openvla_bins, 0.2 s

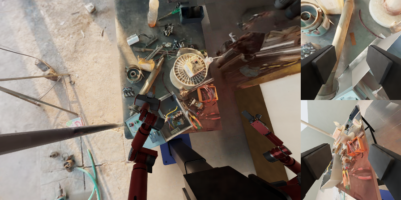R 631 87 826, -54 -73 41, 61 0 79, 62. L -3 -23 858, 13 -36 92, 96 26 -3, 49. Camera 1009, 0 -13 -99

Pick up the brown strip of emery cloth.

120 121 122 118 103 133 184 135 112 146 135 131 136 105
